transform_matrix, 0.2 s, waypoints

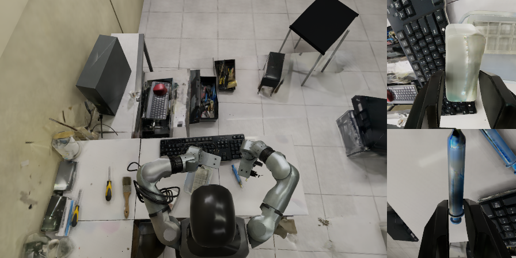R 273 -199 110, -13 -27 -95, 45 84 -30, 13. L 285 31 156, 15 -15 -98, -94 29 -19, 33. Camera 15 49 1096, 40 1 -91, -2 -100 -2
right matrix: -0.884 0.448 -0.131 0.273 0.467 0.841 -0.273 -0.199 -0.013 -0.302 -0.953 0.110; gripper: 0.013
left matrix: -0.314 -0.937 0.152 0.285 -0.945 0.293 -0.147 0.031 0.093 -0.190 -0.977 0.156; gripper: 0.033

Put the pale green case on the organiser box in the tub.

right matrix: -0.884 0.449 -0.130 0.273 0.467 0.841 -0.272 -0.199 -0.013 -0.302 -0.953 0.110; gripper: 0.000
left matrix: -0.321 -0.934 0.158 0.269 -0.947 0.316 -0.054 0.030 0.001 -0.167 -0.986 0.157; gripper: 0.000
